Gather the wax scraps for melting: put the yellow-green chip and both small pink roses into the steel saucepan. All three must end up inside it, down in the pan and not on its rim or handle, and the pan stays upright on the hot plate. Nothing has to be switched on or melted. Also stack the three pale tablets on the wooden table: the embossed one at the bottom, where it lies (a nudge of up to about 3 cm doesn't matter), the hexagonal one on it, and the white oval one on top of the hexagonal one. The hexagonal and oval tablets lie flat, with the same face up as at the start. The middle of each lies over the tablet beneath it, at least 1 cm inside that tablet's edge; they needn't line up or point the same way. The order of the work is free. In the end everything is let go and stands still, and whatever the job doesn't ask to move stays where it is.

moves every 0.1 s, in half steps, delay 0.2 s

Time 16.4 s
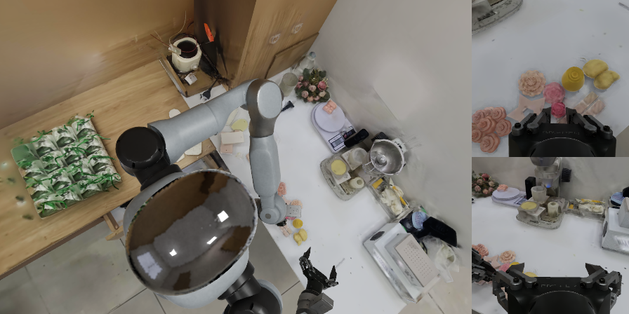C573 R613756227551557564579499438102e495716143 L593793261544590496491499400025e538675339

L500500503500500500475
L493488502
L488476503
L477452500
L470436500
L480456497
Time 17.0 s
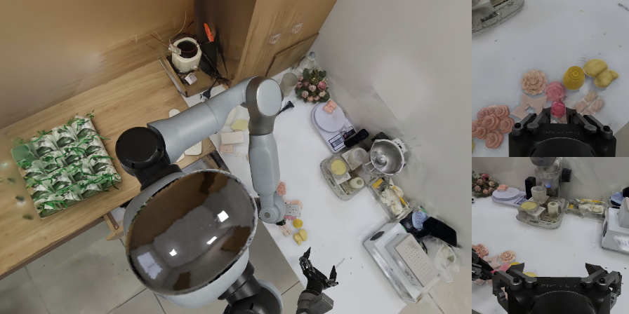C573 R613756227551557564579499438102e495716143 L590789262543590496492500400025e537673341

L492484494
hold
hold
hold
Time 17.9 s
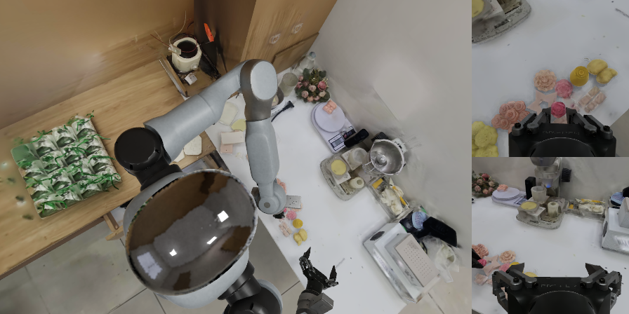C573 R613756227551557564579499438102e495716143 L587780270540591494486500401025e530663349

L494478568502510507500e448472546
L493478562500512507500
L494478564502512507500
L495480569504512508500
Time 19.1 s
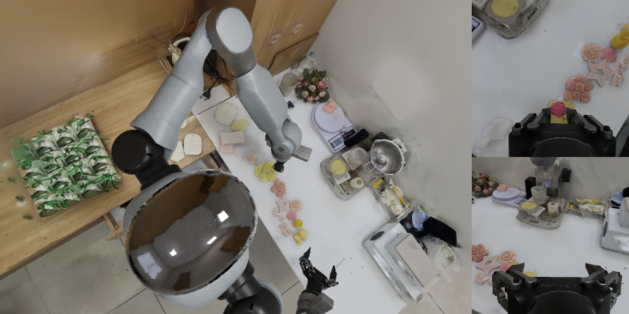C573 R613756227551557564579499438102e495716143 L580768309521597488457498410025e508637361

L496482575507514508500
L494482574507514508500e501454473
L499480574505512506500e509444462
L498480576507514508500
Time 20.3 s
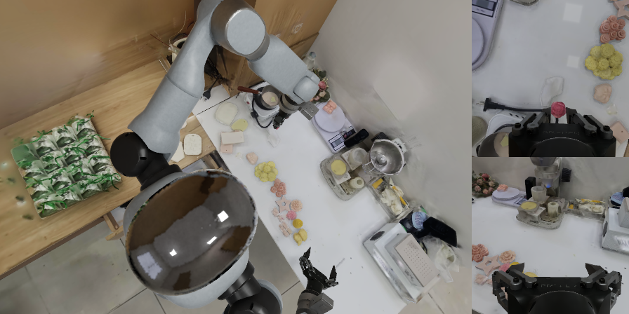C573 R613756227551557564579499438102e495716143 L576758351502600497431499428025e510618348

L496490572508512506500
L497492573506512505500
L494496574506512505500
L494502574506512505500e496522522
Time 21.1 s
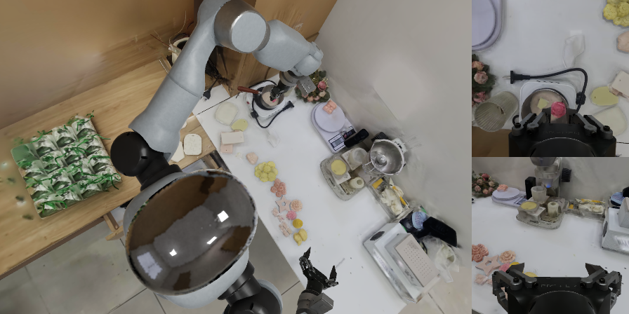C573 R613756227551557564579499438102e495716143 L573757379496600506419500442025e511623351

L495524526
L500534520502502501500e500534520
L494540521e500538523
L500522510500500500500
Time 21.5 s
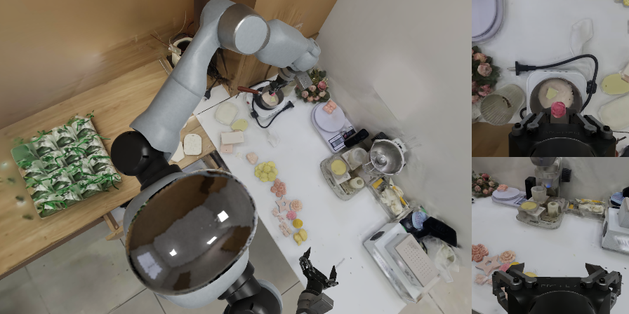C573 R613756227551557564579499438102e495716143 L572763386494599509417500445025e512628353

L504516505
L503520502
L499522502
L502518501
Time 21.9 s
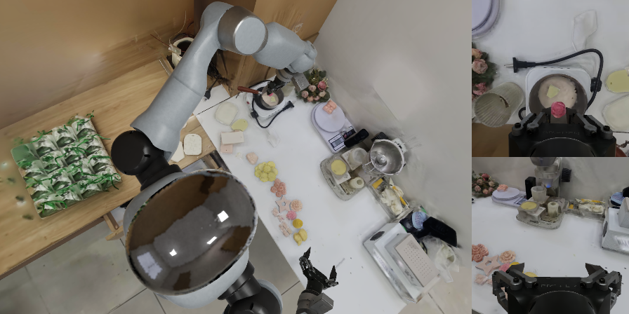C573 R613756227551557564579499438102e495716143 L572768387494599508417500444025e513632356

L503514502e494516511
L502514501e493516512
L500512500
L500512500
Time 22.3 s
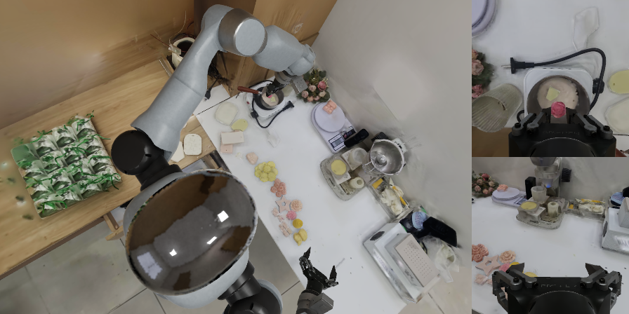C573 R613756227551557564579499438102e495716143 L572771387494599508417500445025e513635357

L500510503
L500506503502500501514
L500502503503500500511
L502502501500502500508
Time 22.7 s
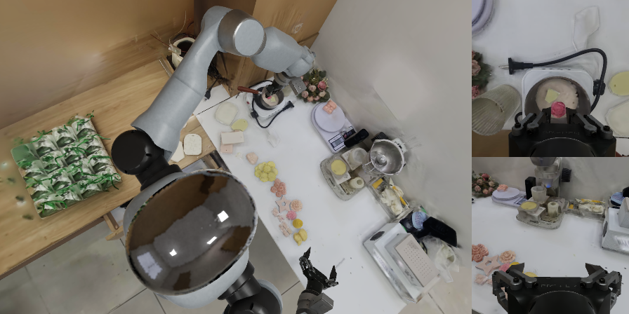C573 R613756227551557564579499438102e495716143 L572773387494599508417500444028e513636358

hold
hold
hold
hold
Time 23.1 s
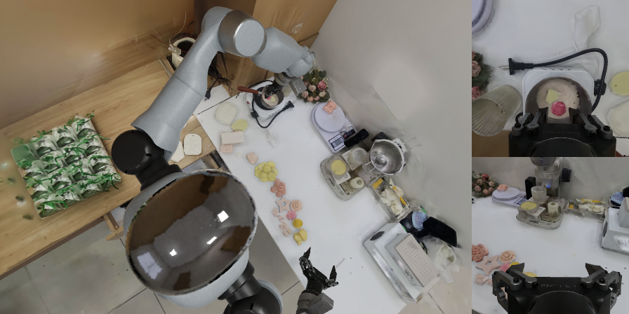C573 R613756227551557564579499438102e495716143 L572773387494599508416500445036e513635357

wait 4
L501460496
L503420492498502499500
L518420476498506496519
L521448453496508495519
L522474434494510495513
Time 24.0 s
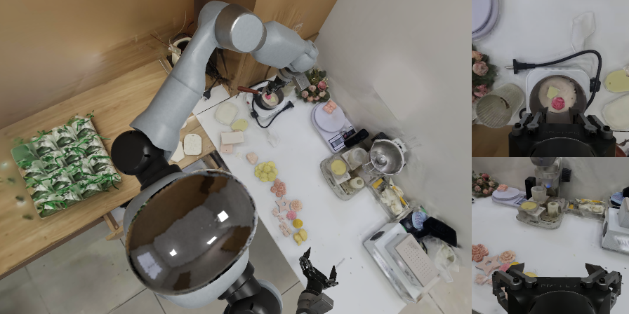C573 R613756227551557564579499438102e495716143 L573761386496600508416501446041e511630356

L525482431492510497500
L523492430492510497500
L526496429494510495500e497498500
L523500430492510497500e498504503
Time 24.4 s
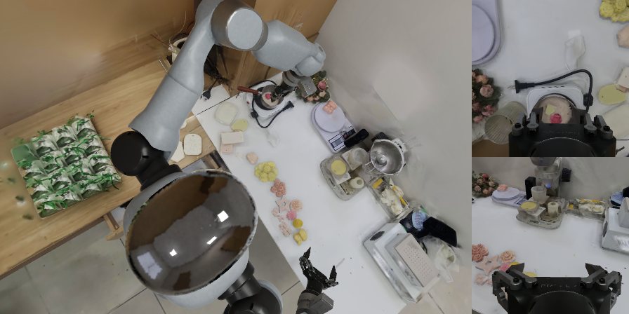C573 R613756227551557564579499438102e495716143 L578757373499600504412501452054e510626354

L522504429492508497500
L518508430492510497500
L518508426492510497500
L517510428492510497500
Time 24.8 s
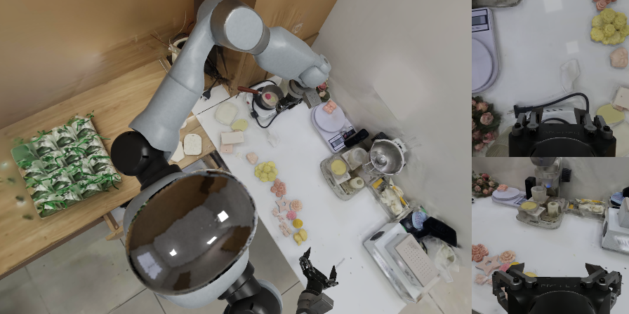C573 R613756227551557564579499438102e495716143 L583757359502600499409501458054e510626354

L517510428491510496500e506514505
L516512426490510497500e507520508
L516512429491510498500
L516514429492512497500
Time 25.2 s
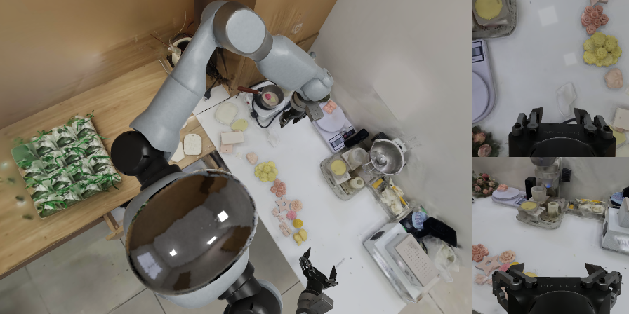C573 R613756227551557564579499438102e495716143 L587759345505600492407502464054e512628354

L514514428492512497500
L512516428491512498500
L513514427490512497500e512528507
L512516428490510497500e510532510
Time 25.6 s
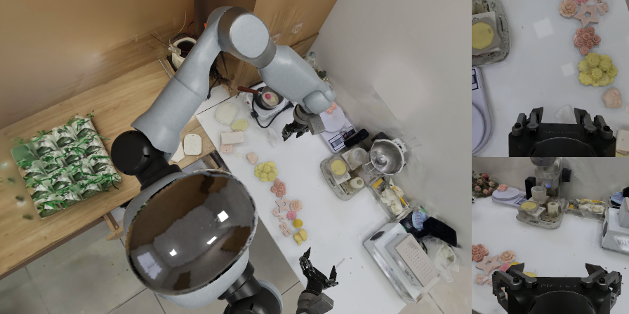C573 R613756227551557564579499438102e495716143 L591762331506599487404502472054e515631353

L509516429491510498500
L510516430491510498500
L512516428491510498500
L510518430491510498500e517536500
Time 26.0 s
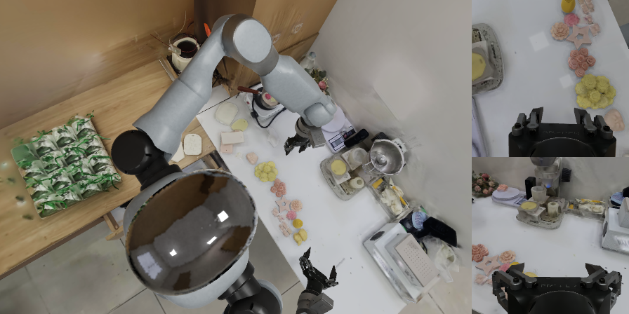C573 R613756227551557564579499438102e495716143 L593765317507598480402502479054e519637353

L512518428491510498500e516542502
L509518432491510498500
L509518432491510498500
L509520432491510498500
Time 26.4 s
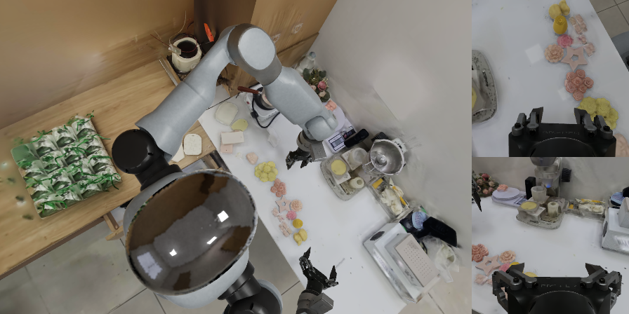C573 R613756227551557564579499438102e495716143 L595769303506596473401502486054e523643352

L508520433491508498500e519544494
L508520433491508498500e518550496
L506522432493508500500
L506524432493508500500
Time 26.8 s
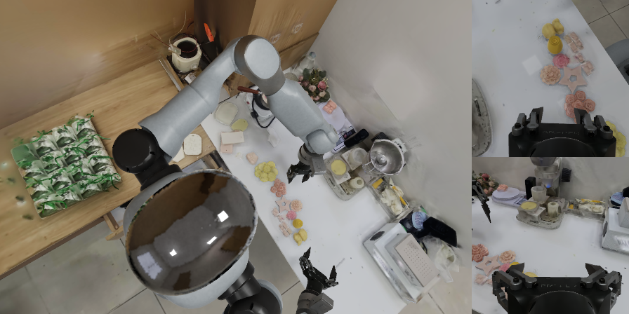C573 R613756227551557564579499438102e495716143 L597773289505594467400503493054e527650350

L506524432493508500500
L503516462496504499500e508536496
L503514467496504499500e506538499
L502518464496504499500
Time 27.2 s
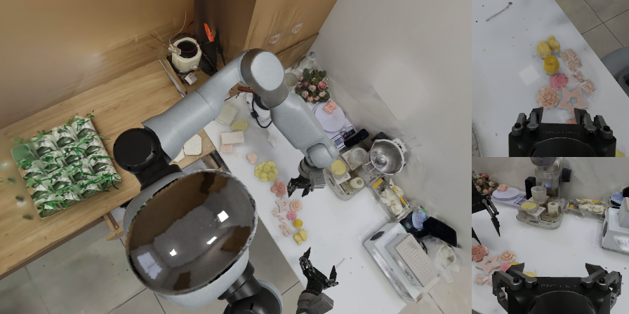C573 R613756227551557564579499438102e495716143 L597777277503593463400503498054e532657347

L501518458497506500500
L503510477
L504510485e502520497
L502514484e501524498
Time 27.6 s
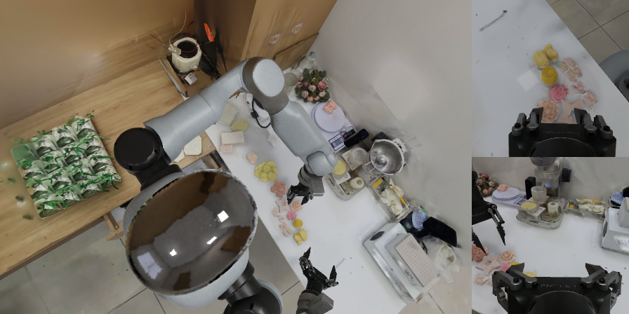C573 R613756227551557564579499438102e495716143 L598780271502592461400503501054e533662346

L497514480497500500500
L501510486
L501508488
L501508488
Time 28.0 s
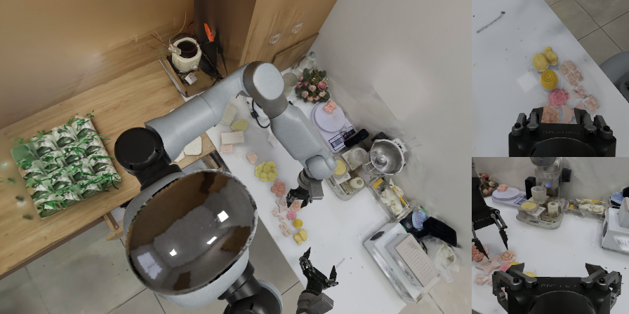C573 R613756227551557564579499438102e495716143 L598783268502592460400503500054e534666345

L500508490
L502508491
L502508491
L501506496
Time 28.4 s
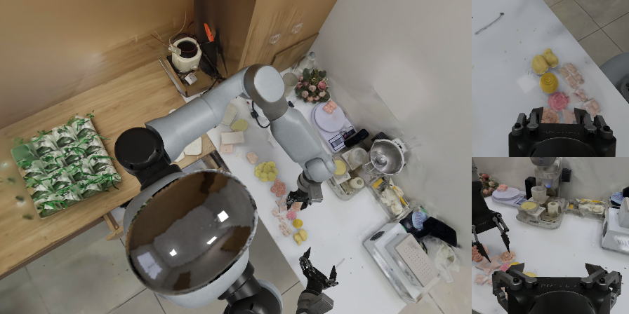C573 R613756227551557564579499438102e495716143 L598784266502592460400503501054e535667344

hold
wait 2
L500520493500502500500
L501538486497504500500
L499538484
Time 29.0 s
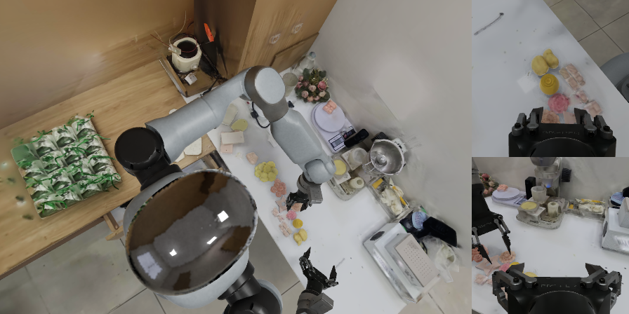C573 R613756227551557564579499438102e495716143 L598786265503592460400503501054e536669343

L502528491
L503518492
L500514493
L502506497500500500460
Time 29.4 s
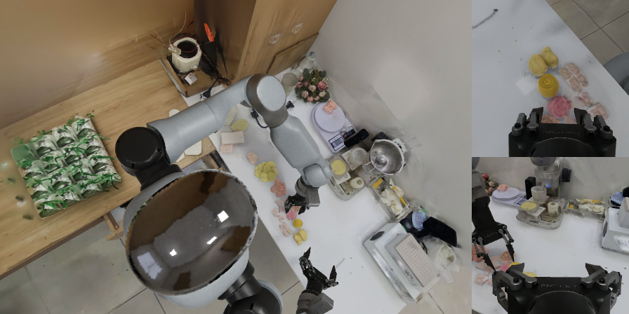C573 R613756227551557564579499438102e495716143 L598793262502591459400503502054e537673340

L501502498500500500460
L500500500500500500460
L498500499500500500463
L500500500500500500463
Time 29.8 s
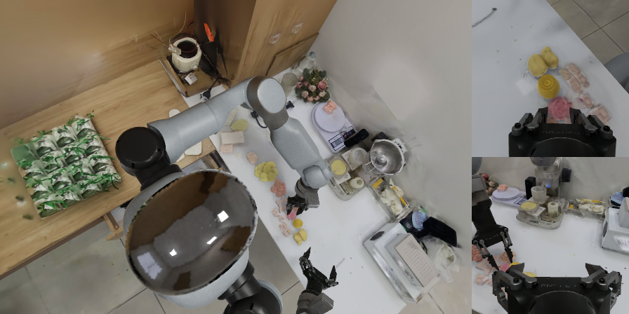C573 R613756227551557564579499438102e495716143 L598793262502591459400503502037e537674340

L499500502500500500463
L494488498
L491476496
L492452497
L492434501
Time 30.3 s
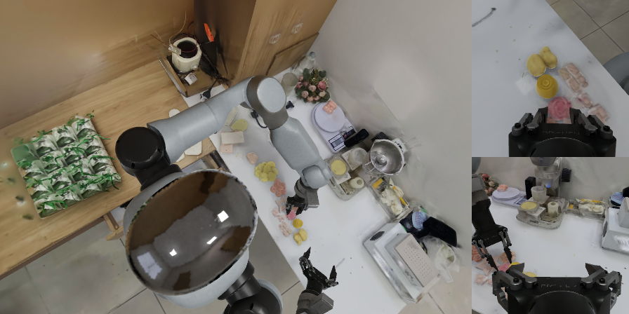C573 R613756227551557564579499438102e495716143 L597792262501591460400503502037e537672341

L494454501
L496484495
L496498495
hold
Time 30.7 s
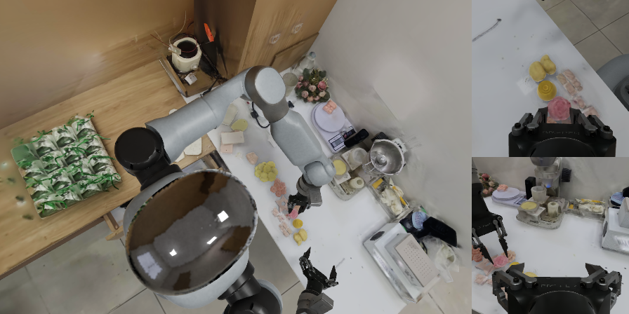C573 R613756227551557564579499438102e495716143 L596784262502591460400503502037e535667343

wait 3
L495488526502492501507
L490478553503482500500
L492474570504478498500
L487474563504480501500
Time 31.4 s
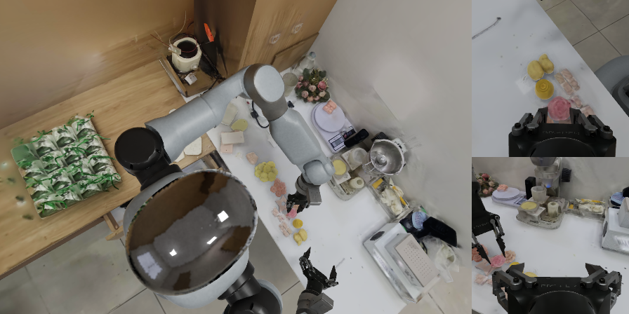C573 R613756227551557564579499438102e495716143 L596782268504592461400503495037e532665346

L489474562504478501500
L490474566504478501500
L488476566504478501500e463458529
L490474566504476501500e465452523
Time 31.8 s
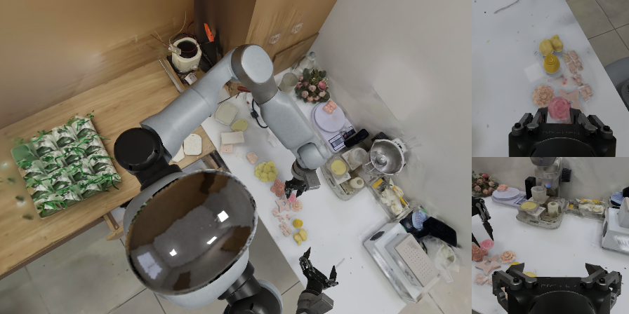C573 R613756227551557564579499438102e495716143 L593777281509593465402502479037e524660355

L488476569506474502500
L488478569506474502500
L488478566504474501500
L489476567504474501500e468448509
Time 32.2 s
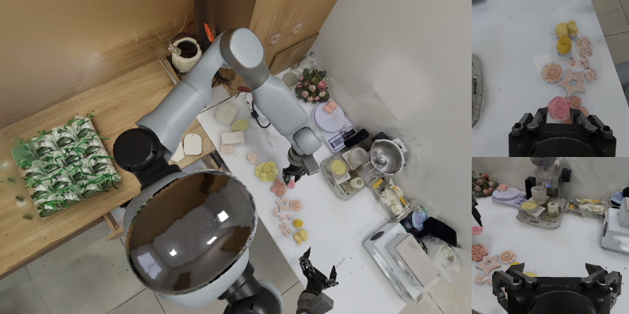C573 R613756227551557564579499438102e495716143 L591772295514594470408502461037e516652360

L488476566505474504500e474436501
L490476573508474503500
L488480572505472504500
L488480569503472502500e472456501
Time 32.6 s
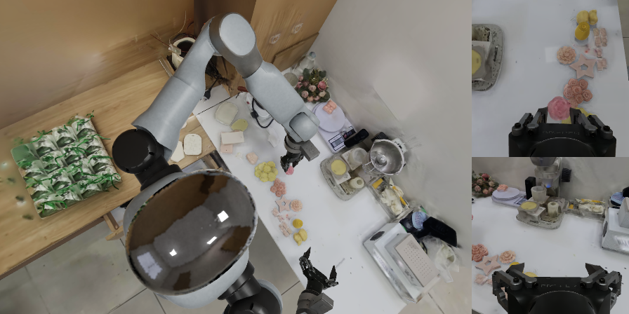C573 R613756227551557564579499438102e495716143 L589767309517596477417501444037e509644363

L490480570505472504500e480444493
L489478574508472503500
L490480573505470504500
L488480572505472504500e480460493
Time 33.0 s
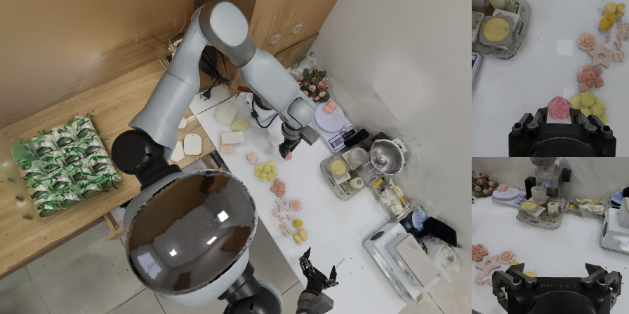C573 R613756227551557564579499438102e495716143 L587763323519597483431501428037e504637363

L493480572505472504500e489450484
L494478578505472504500
L491482578505472504500
L492482577503470502500e491466486
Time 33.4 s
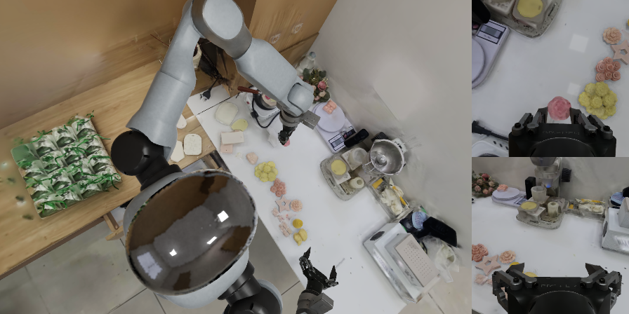C573 R613756227551557564579499438102e495716143 L584760336518598489447500415037e500630362

L492482574502472504500e501458478
L491482581506474505500
L490486580504472505500
L491486578502472504500e507472480
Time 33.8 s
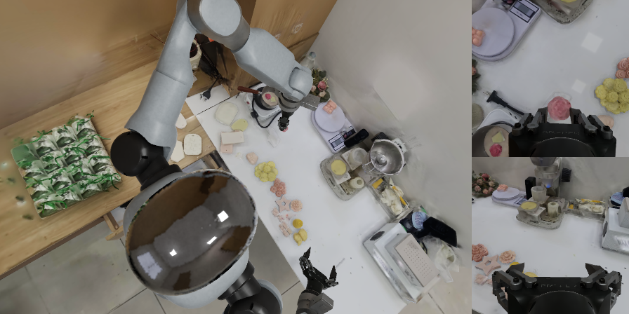C573 R613756227551557564579499438102e495716143 L582756351516598494465500406037e498625360

L491488581502474504500e514472475
L494488581503476502500
L491494581503476502500
L491498578502476504500e524492481
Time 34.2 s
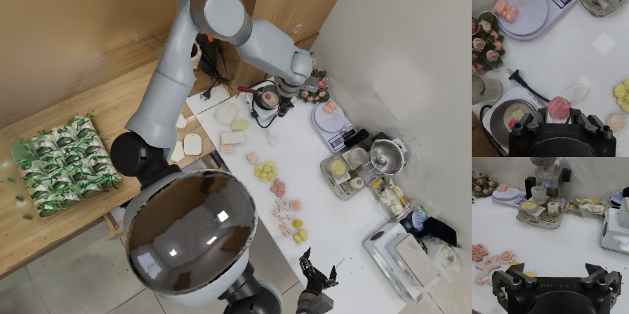C573 R613756227551557564579499438102e495716143 L579755365514599497484499401037e500622357

L489510577502476504500e534498481
L492516580503478502500
L493514550503488502500
L497524530502492501500e534508485
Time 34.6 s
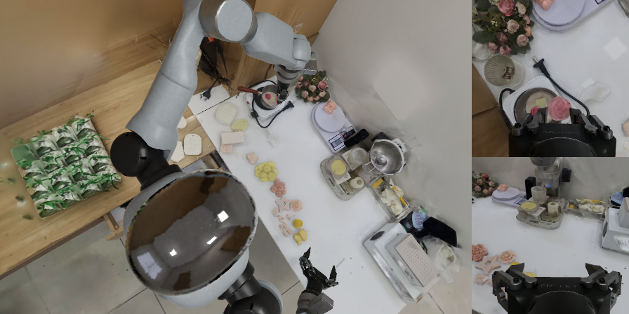C573 R613756227551557564579499438102e495716143 L577757380511599499500499400037e504622355

L499534524500492500500e543512480
L491538531502494504500
L497518520
L503514510
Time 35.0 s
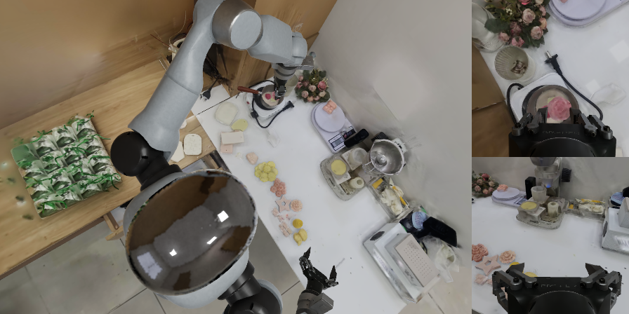C573 R613756227551557564579499438102e495716143 L576763385510600500506499400037e510624353

L502520504e528504483
L500524503e530504480
L498516506
L498512509
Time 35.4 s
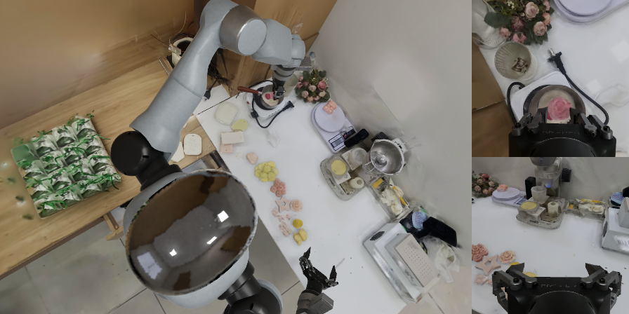C573 R613756227551557564579499438102e495716143 L577767385510600500506499400037e513627352

L501512506
L501512506
L502512504e513504492
L502510504e514504491
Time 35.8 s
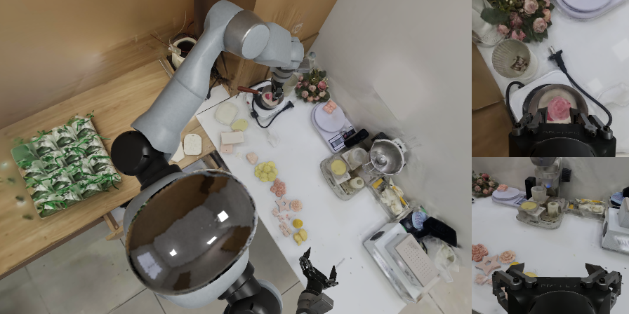C573 R613756227551557564579499438102e495716143 L576769385509600500506500400037e515628351

L501506506501500498514
L501502506501500498512
L499500504500500500509
hold
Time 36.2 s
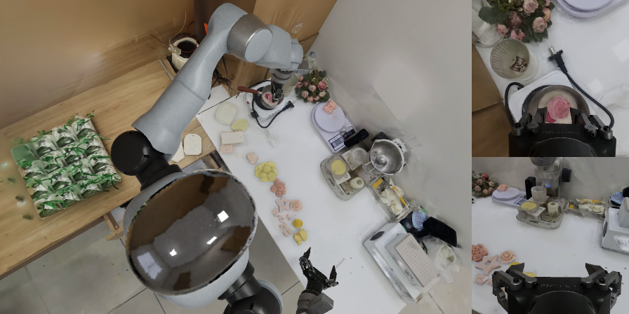C573 R613756227551557564579499438102e495716143 L577771385510599500506500400047e517629351

L499500504
L498500506
L498500503
hold
